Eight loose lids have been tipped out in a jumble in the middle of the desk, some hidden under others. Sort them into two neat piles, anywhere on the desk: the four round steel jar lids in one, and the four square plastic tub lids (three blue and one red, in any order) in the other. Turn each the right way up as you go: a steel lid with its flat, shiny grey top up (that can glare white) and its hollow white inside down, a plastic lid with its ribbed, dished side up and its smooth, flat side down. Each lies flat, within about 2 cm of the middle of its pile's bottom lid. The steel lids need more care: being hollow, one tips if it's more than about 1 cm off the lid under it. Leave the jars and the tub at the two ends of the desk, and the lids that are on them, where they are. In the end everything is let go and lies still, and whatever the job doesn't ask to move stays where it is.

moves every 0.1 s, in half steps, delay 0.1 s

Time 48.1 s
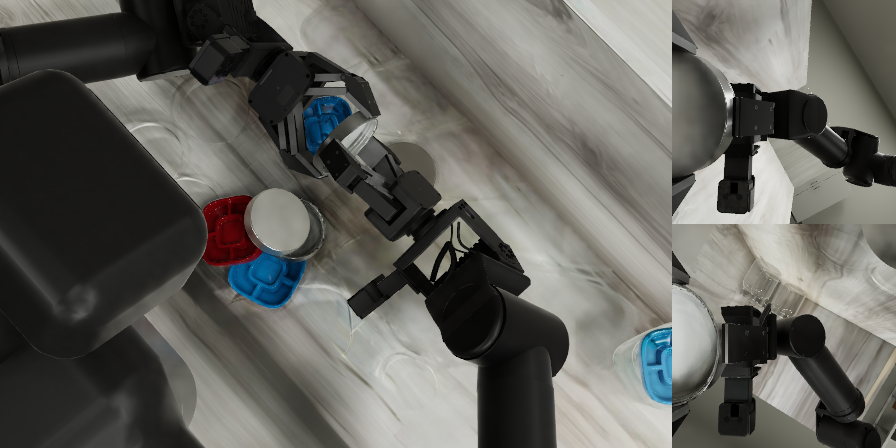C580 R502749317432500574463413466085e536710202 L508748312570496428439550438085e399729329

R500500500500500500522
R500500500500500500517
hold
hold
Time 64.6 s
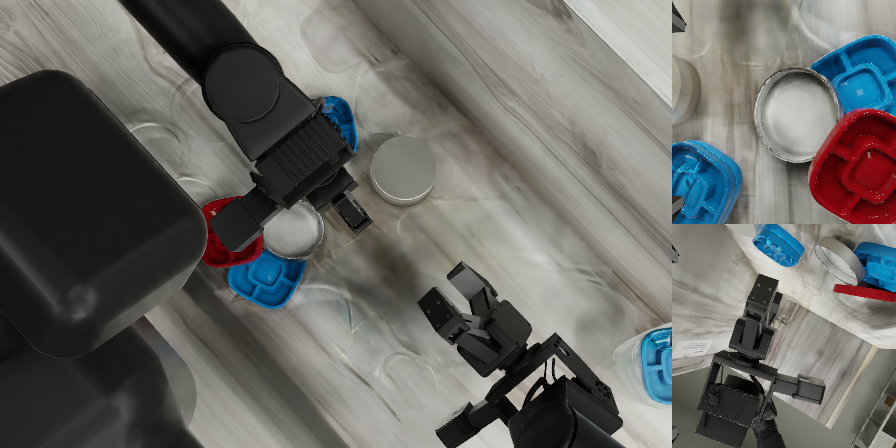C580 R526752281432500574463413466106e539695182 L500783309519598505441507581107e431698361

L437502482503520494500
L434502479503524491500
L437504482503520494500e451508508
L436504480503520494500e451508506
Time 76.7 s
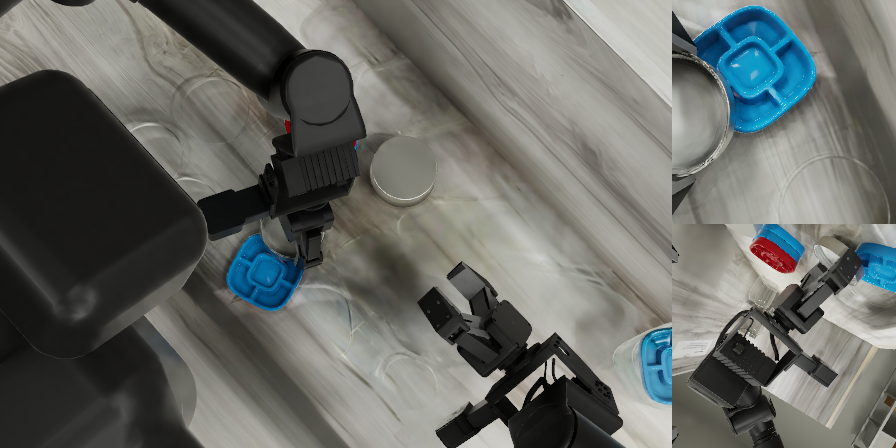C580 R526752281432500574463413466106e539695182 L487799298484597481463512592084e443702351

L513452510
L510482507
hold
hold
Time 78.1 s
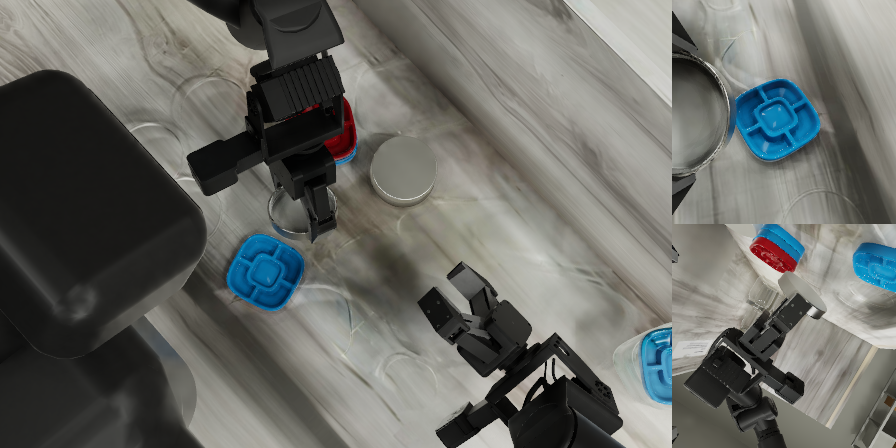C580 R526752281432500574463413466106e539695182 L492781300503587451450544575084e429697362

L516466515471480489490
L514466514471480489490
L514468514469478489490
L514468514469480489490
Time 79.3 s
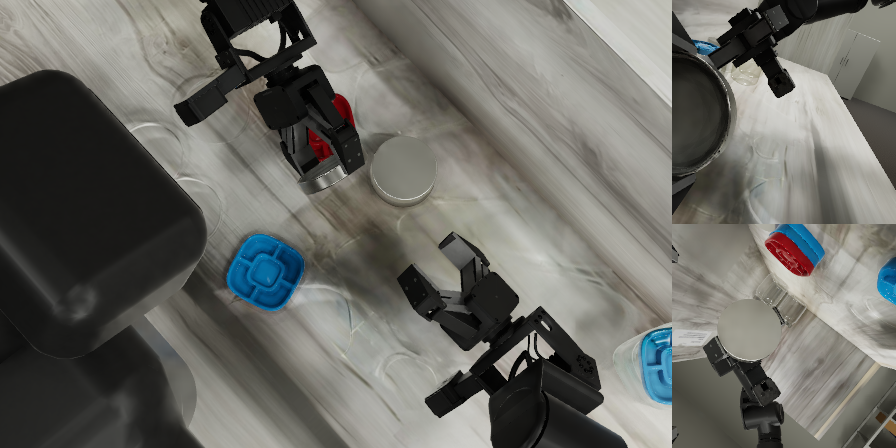C580 R521751291432500574452424456106e537699184 L503759307548534419449586505084e412702363

R466492556517500483500 L512474508477484492490
R467490552515500487500 L507482507481488493490
R473492543512500490500 L506486506483490495490
R477494539511500488500 L509484505484490496490
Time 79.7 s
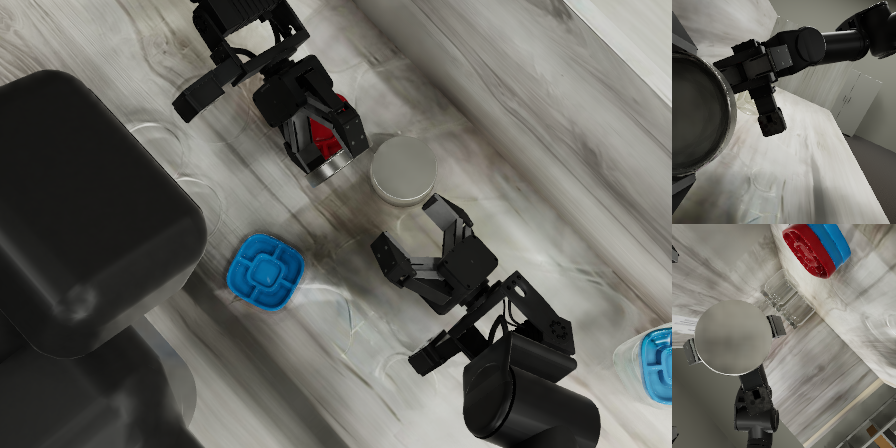C580 R516750299433500574445433450106e536703188 L505754309556521420454588490084e410703362

R475492535511500491500 L506486503487492496490
R479494527508500494500 L504488501489494495490
R484496523506498494500 L503492503490494496490
R488496516504498496500 L503496500493496499490
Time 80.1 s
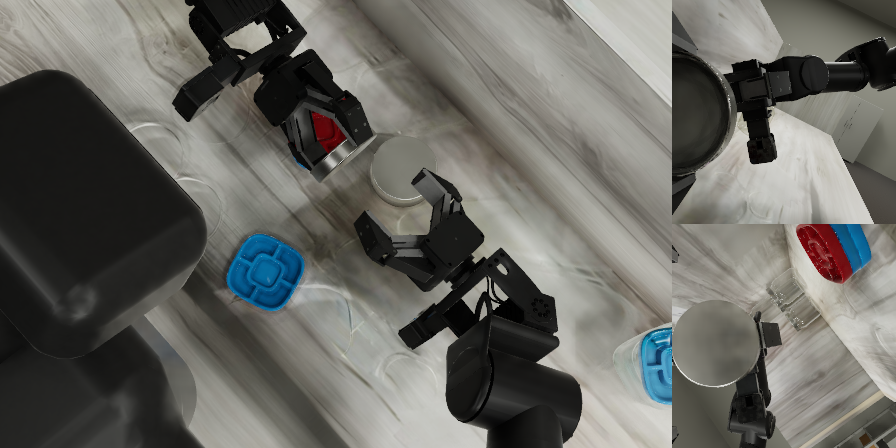C580 R512750305433500574440441446106e535706191 L507751310562511422458588479084e409705361

R492496514507500496500 L503496500493496499490
R490498513508500494500 L503494500490494496490
R489500512506500494500 L501494501489494497490
R489500512506500494500 L500496500490494499490
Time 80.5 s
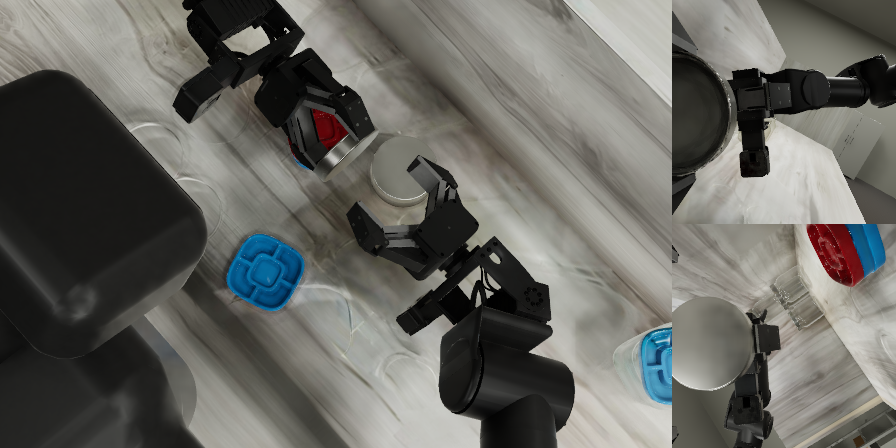C580 R510749308433500574438445444106e535708192 L508750310565506424460588473084e409706360

R489500512507500493500 L503494500490494496490
R489500509506500494500 L501496499491496497490
R493500504
R494498503
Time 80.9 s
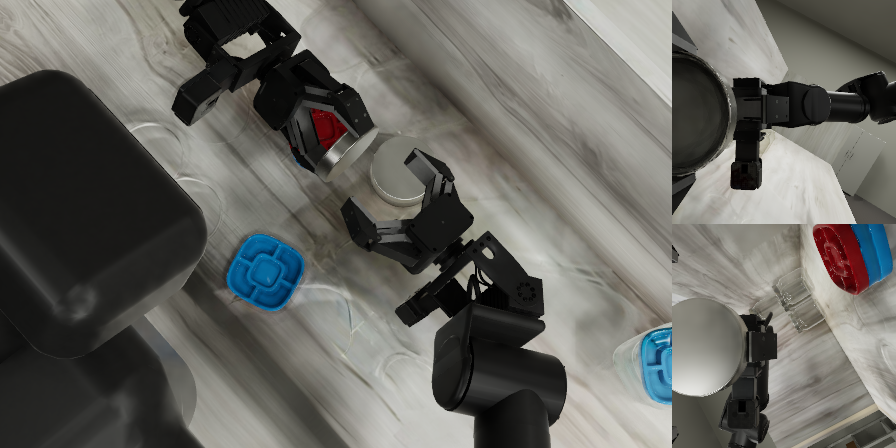C580 R509749309433500574436450442106e534709193 L508749310567501426463587467084e408707359

R496498502
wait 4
R482502513503498503500
R468504525504494504500
R469504523502494504500
R481500520
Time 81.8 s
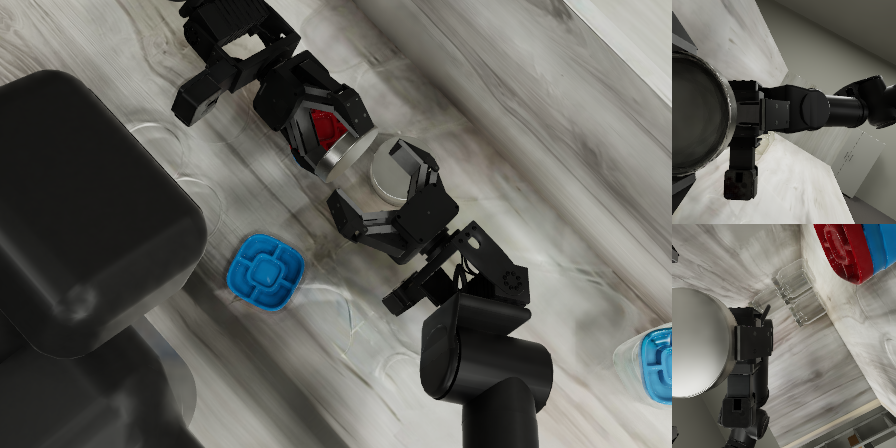C580 R504749312431497572438450439106e533711196 L508749310567501426463587467084e408707359

R486500517
R486500517
R493500510500500500468
R497502503500500500468
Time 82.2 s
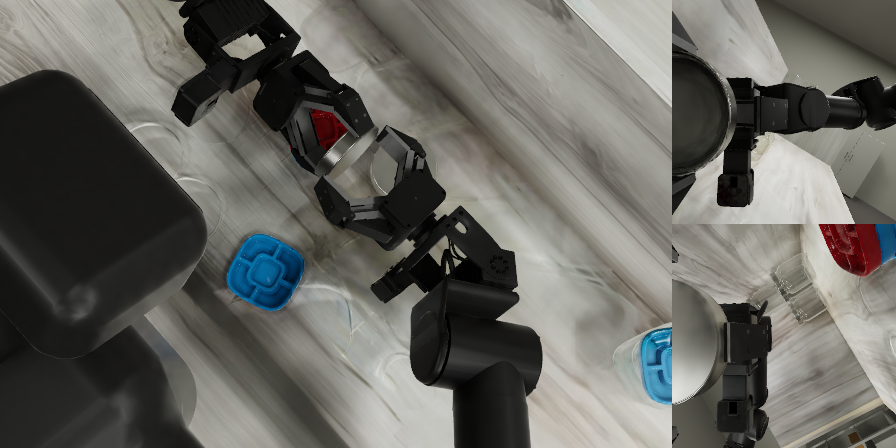C580 R501749316431497572439450439099e532713198 L508749310567500426463587467084e408707359

R500502500499500499476
R500500500500500500490
R500502500500500500490
R500502500500500500490
L500500500500500500524
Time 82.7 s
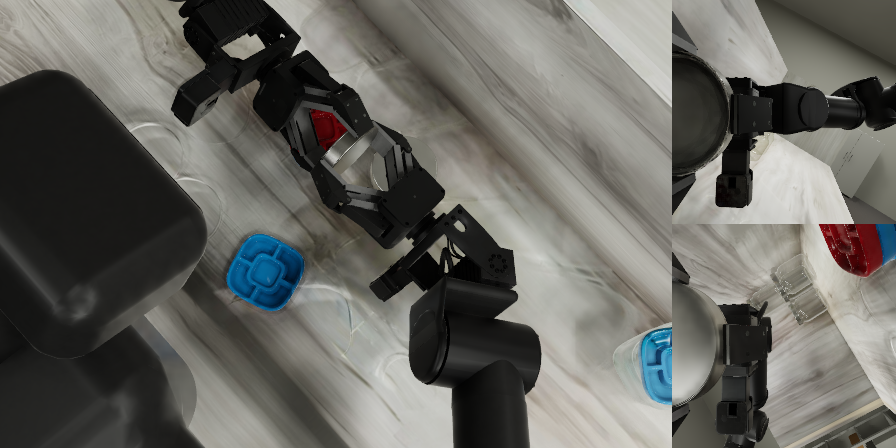C580 R501749316431497572438450439085e532713199 L508749310567500426463587467084e408707359

L500500500500500500524
L500500500500500500518
L500500500500500500506
hold
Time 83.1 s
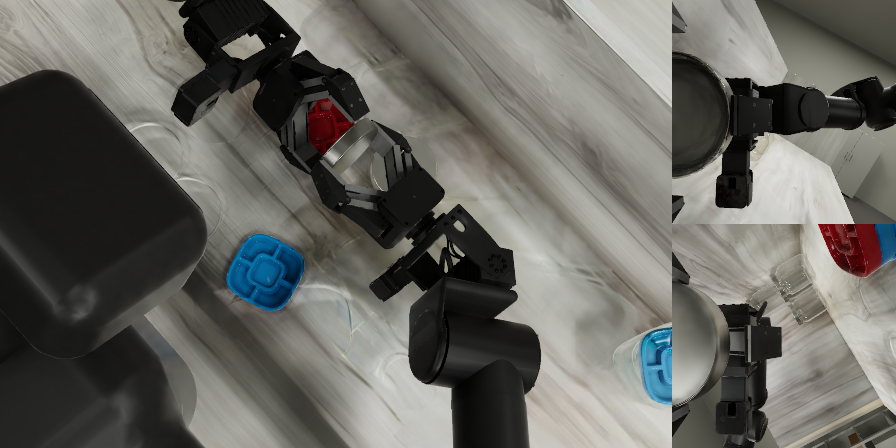C580 R501749316431497572438450439085e532713199 L508749310567500426463587467107e408707359

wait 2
R506502497493500493490
R513506493486500486490
R522510494480500478490
R527516498475500474490
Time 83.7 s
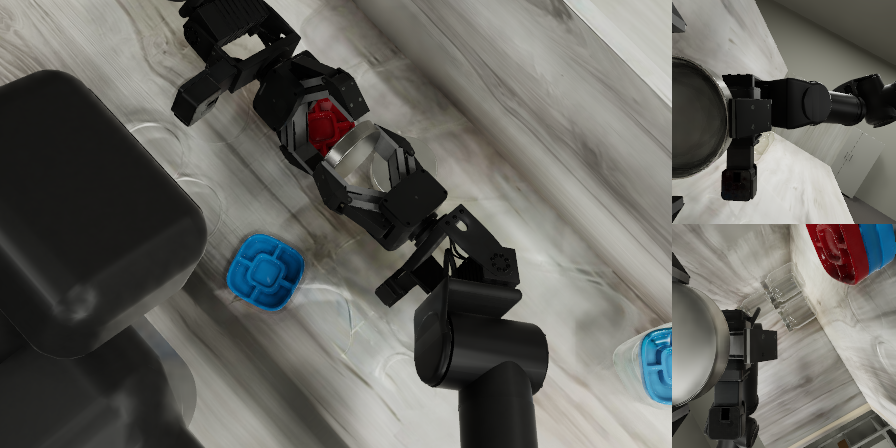C580 R503751315431507572435449443085e534710198 L508749310567500426463587467107e408707359

R527516501474500472490
R526516502474500472490
R526516502475500474490 L490506502509500505500
R526516505475500474490 L480512506517502511500
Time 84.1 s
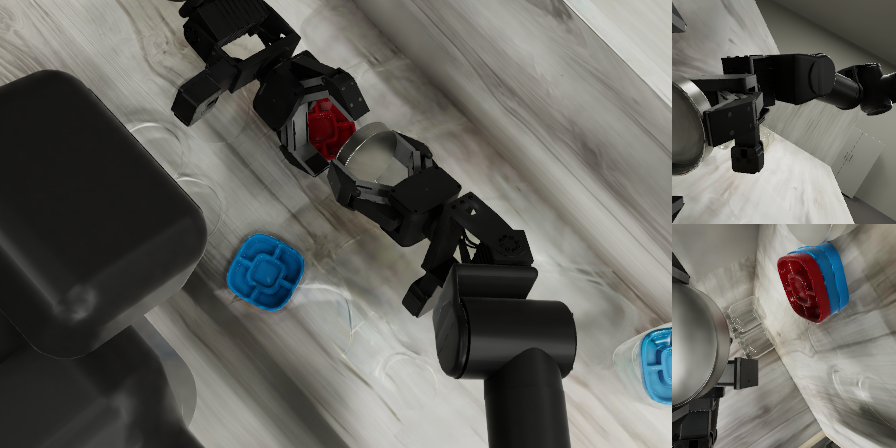C580 R508757315436537568424453455085e541704200 L508749310567503426462587469107e406706360

R526516505472500474490 L469522498525502518500
R523514508472498474490 L466528487529502522500
R521514509475498474490 L461528477529504522500
R521516509475500474490 L464532474529506522500
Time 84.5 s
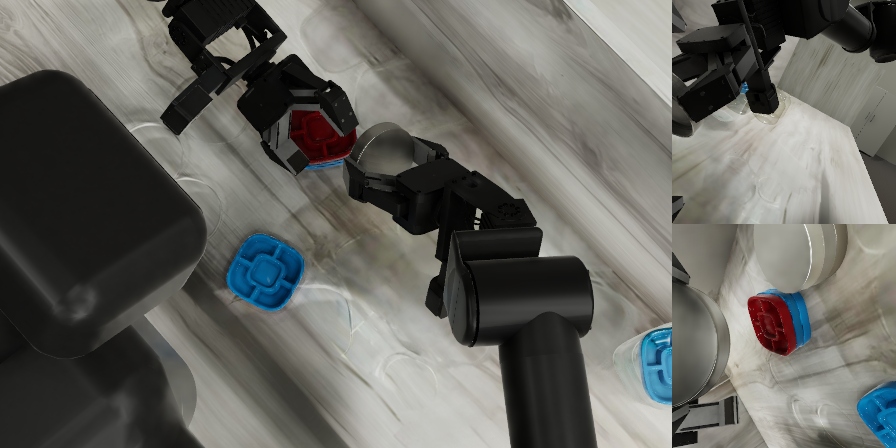C580 R513762316446562557416459464085e544701207 L502756308564528428448585487107e399702363

R520516508475500474490 L467532471529506522500
R519516509475498474490 L469530468529504522500
R521518509474500475490 L471530470529504522500
R520518511474500475490 L471530467529504522500
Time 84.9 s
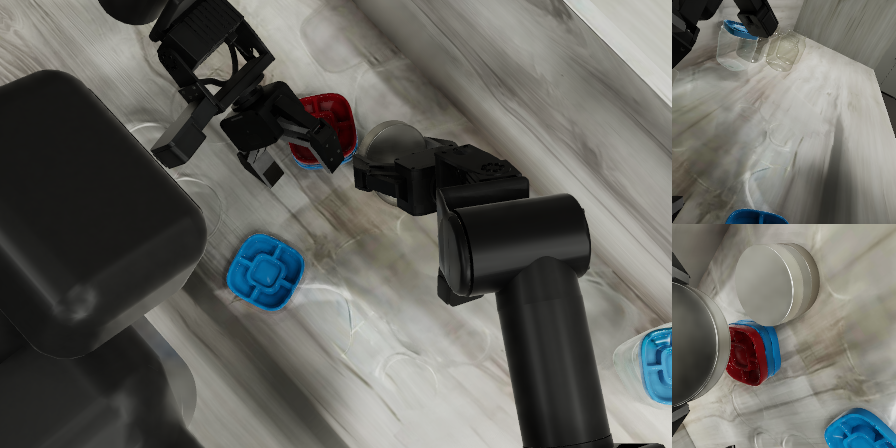C580 R517766316458579545410468471085e546700217 L497762304556551435436577504107e394699364

R519520509475500474490 L472532468529504522500
R517520508475500474490 L471530464527506523500
R516522507474498475490 L475530462527506523500e510526484
R514522508474498475490 L476530461527504521500e515534478
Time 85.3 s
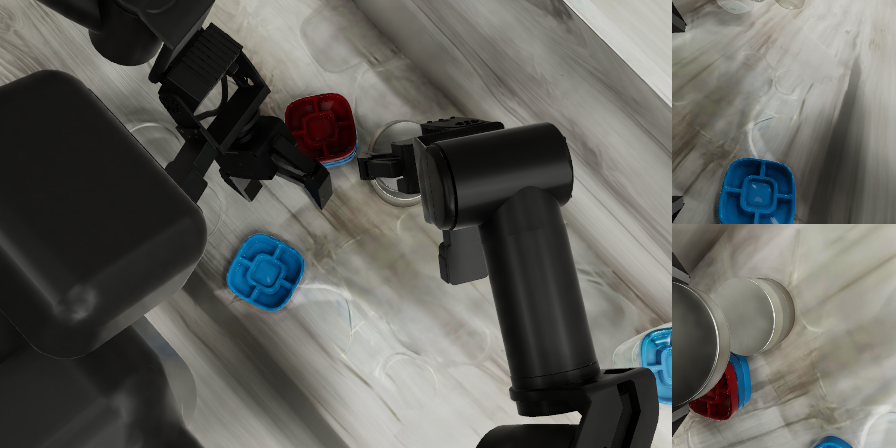C580 R521772317474593528405481476085e544700233 L491770299543574448424561522107e395701363

R514524508472500474490 L476530461526504519500
R510526507472500474490e474478588 L473532458526506522500
R506520506475500477490e474472580 L476534461527504523500
R514510502477500475490 L478534460527504523500
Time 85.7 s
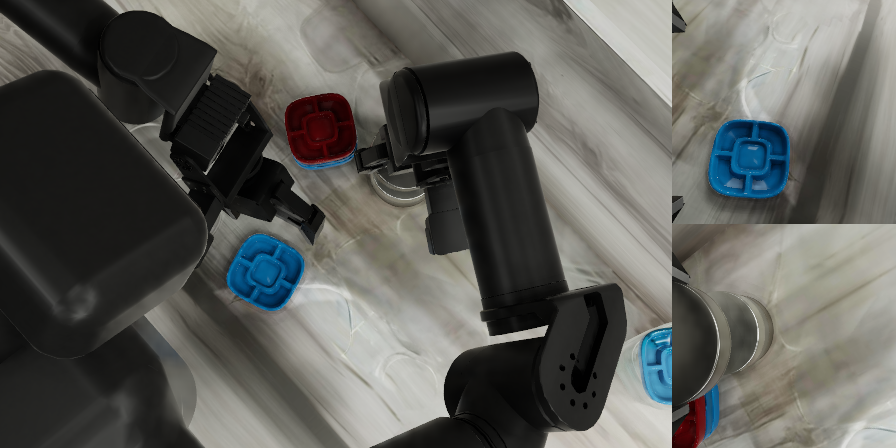C580 R523778318494600507402495479085e538698250 L486778293527591468415538536107e402708358

R506502500487500488490 L478534460526506522500
R500500503 L482532464523506519500
R507500498e511476505 L488522475516504512500
R504500498e514472505 L490520482513502510500
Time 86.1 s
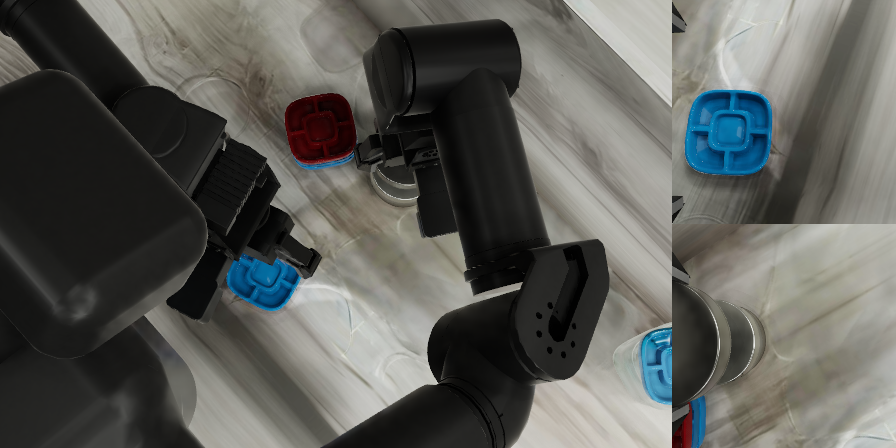C580 R522779318498600501402498479085e535695257 L482784287515597483412521543107e411714352

R518498498 L490522488514502511500
R513498498 L490520485512502511500
L493514487509502508500
Re512470508 L494512492507502507500
